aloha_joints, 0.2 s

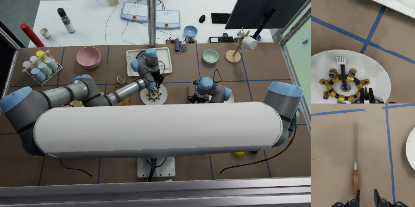R joints 34 -81 123 -92 112 70, 352 -302 142, 0 0 -100, -9 -100 0, 30. L joints -40 -159 -45 -101 -140 -81, 526 -36 76, -37 -16 -91, 40 -91 -1, 12. Camera -165 23 1438, 37 -2 -93, -4 -100 1
[-0.700, -2.776, -0.790, -1.761, -2.451, -1.421, 0.14, 0.597, -1.405, 2.139, -1.610, 1.953, 1.218, 0.34]

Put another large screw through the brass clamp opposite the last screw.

[-0.697, -2.778, -0.775, -1.778, -2.450, -1.423, 0.00, 0.597, -1.405, 2.139, -1.610, 1.953, 1.218, 0.34]
